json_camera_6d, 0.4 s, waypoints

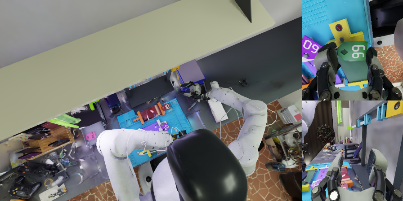R 194 -67 1064, -88 0 -47, -14 -95 26, 54. L 116 265 1140, 24 22 95, 17 95 -26, 56. Camera 1228, 0 -27 -96
{"right": {"position": [0.194, -0.067, 1.064], "rotation": [0.444, -0.301, -0.844, -0.144, -0.954, 0.265], "gripper": 0.054}, "left": {"position": [0.116, 0.265, 1.140], "rotation": [0.956, -0.225, -0.187, 0.172, 0.950, -0.262], "gripper": 0.056}}

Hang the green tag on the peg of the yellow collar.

{"right": {"position": [0.193, -0.067, 1.064], "rotation": [0.444, -0.301, -0.844, -0.144, -0.954, 0.265], "gripper": 0.055}, "left": {"position": [0.125, 0.262, 1.143], "rotation": [0.956, -0.225, -0.188, 0.172, 0.949, -0.263], "gripper": 0.043}}
